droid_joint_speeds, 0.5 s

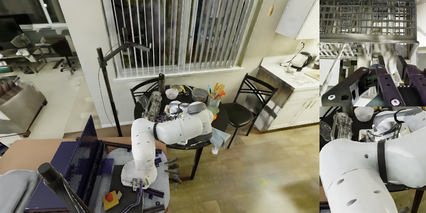R joints 7 79 52 -112 -1 145 -119, 555 -79 168, 32 81 -49, -94 35 -4, 25. Camera -489 -61 1211, 76 -4 -65, -5 -100 0

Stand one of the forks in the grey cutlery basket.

[0.20, -0.42, -0.12, -0.36, 0.20, 0.62, 0.54, 0.71]
